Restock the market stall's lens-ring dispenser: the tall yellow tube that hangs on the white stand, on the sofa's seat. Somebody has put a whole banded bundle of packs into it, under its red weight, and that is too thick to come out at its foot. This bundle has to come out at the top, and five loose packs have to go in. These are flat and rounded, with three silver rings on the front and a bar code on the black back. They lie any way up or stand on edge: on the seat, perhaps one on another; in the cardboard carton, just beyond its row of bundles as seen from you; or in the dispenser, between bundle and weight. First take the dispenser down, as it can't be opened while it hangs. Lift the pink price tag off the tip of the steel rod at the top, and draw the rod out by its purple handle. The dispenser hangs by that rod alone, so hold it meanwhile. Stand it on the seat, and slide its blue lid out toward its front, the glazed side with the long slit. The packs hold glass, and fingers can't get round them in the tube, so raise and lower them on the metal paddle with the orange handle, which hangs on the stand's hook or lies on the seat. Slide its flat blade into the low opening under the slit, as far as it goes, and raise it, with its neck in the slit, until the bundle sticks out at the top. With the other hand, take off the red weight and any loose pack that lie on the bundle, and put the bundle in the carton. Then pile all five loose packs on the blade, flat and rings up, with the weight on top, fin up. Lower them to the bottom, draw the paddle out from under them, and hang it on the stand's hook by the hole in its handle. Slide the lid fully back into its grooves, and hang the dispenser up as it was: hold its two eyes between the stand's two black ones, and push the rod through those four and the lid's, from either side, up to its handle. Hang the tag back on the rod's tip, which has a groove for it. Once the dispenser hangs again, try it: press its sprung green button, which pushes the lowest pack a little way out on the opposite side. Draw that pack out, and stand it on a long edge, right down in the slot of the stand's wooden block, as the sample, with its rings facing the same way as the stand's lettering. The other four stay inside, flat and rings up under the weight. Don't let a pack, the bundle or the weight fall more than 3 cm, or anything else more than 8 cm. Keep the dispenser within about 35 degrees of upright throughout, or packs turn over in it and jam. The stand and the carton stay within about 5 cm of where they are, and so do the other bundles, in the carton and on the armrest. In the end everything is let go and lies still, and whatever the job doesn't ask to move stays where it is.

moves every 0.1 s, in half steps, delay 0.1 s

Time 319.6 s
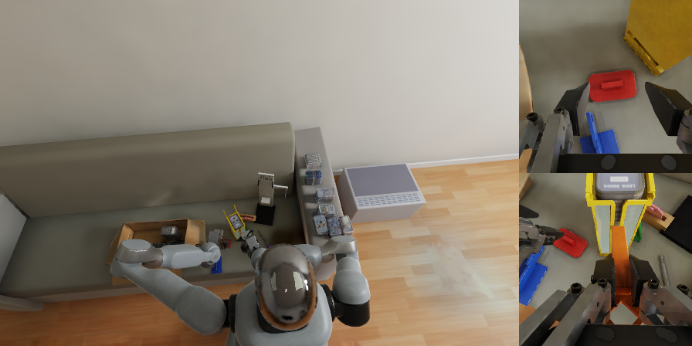C556 R474845374468575558588500548014e588786336 L441866374502586551600500496059e385732313

L498520490497494499500
L502498506
hold
hold
hold
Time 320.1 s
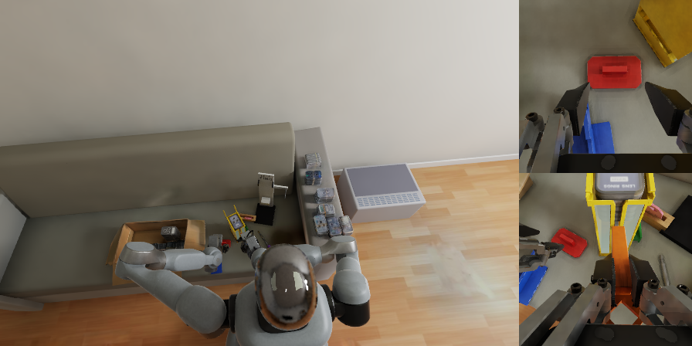C556 R474845373468575558588500548014e588786336 L441868373501587550600500498059e385737313

hold
hold
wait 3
L498524513500500500495
L499548526500500500495
L496554529501498502495
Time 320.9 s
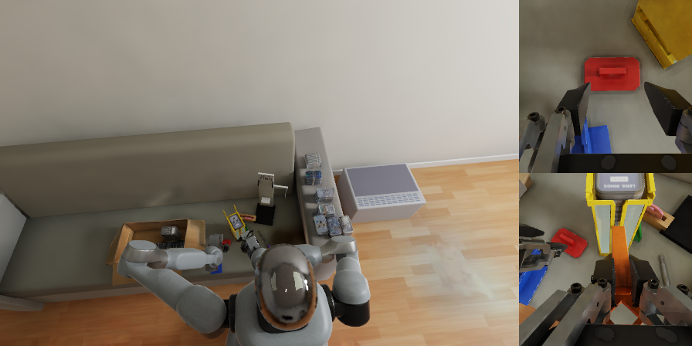C556 R474845373468575558588500548014e588786336 L442873375501587550600499498055e387739316

L493548528
L496538523
L494530519
L496516512e503516497
L497504503e497508492
